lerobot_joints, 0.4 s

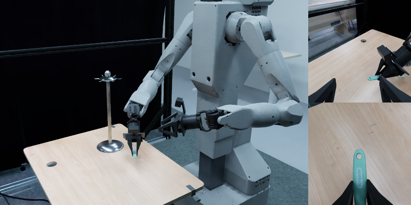R joints -31 -18 54 77 -18 -38 24, 620 105 90, 33 61 -72, 88 -48 -1, 17. L joints -5 34 3 -104 24 18 44, 578 268 281, 66 -71 -25, -73 -68 0, 58. Torso joints -345. Base. Camera 1200 1143 775, -52 -78 -34, -83 55 0
{"right_j1.pos": -31.2, "right_j2.pos": -18.2, "right_j3.pos": 53.6, "right_j4.pos": 76.8, "right_j5.pos": -18.0, "right_j6.pos": -38.1, "right_j7.pos": 24.1, "right_grip.pos": 19, "left_j1.pos": -5.0, "left_j2.pos": 34.1, "left_j3.pos": 2.9, "left_j4.pos": -103.9, "left_j5.pos": 24.2, "left_j6.pos": 18.4, "left_j7.pos": 43.7, "left_grip.pos": 64, "t1.pos": -345.0, "forward.pos": 0.0, "left.pos": 0.0, "turn_left.pos": 0.0}

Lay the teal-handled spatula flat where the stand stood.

{"right_j1.pos": -36.8, "right_j2.pos": -14.2, "right_j3.pos": 58.6, "right_j4.pos": 64.9, "right_j5.pos": -18.1, "right_j6.pos": -37.3, "right_j7.pos": 26.1, "right_grip.pos": 0, "left_j1.pos": -5.5, "left_j2.pos": 35.1, "left_j3.pos": 4.4, "left_j4.pos": -105.0, "left_j5.pos": 24.9, "left_j6.pos": 20.1, "left_j7.pos": 43.6, "left_grip.pos": 64, "t1.pos": -345.0, "forward.pos": 0.0, "left.pos": 0.0, "turn_left.pos": 0.0}
